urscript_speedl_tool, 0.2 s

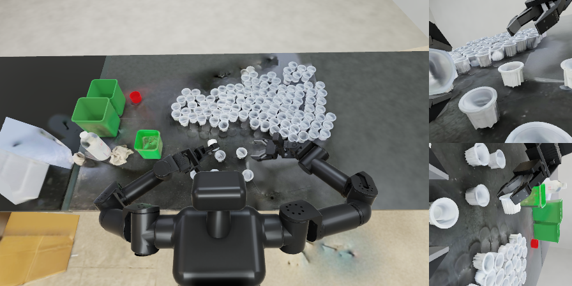R 182 1082 521, -87 42 24, 26 0 96, 81. L -18 1087 531, 72 42 56, -45 89 -8, 53. Camera 1195, -1 89 46, 100 2 0

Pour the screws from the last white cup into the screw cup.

speedl(in_tool([0.000, 0.000, 0.000, 0.00, 0.00, 0.00]), a=5) # right
rq_move(58) # right
speedl(in_tool([-0.030, 0.022, -0.034, -0.02, 0.02, -0.71]), a=5) # left
rq_move(152) # left
